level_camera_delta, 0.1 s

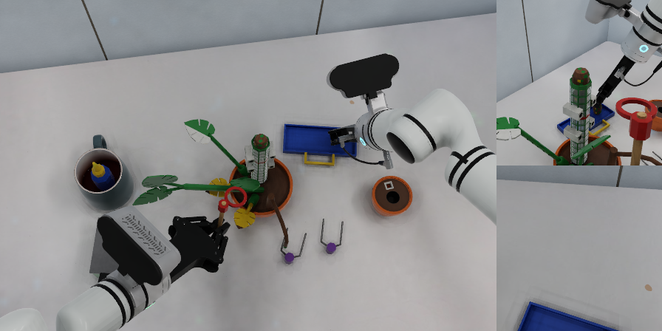R 167 986 434, -12 91 39, 96 1 27, 27. L -39 864 235, 57 57 59, 73 -1 -69, 5. Camera 1030, 0 94 35, 100 0 0

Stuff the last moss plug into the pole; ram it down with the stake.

R497506501500500500499 L500500500500500500495
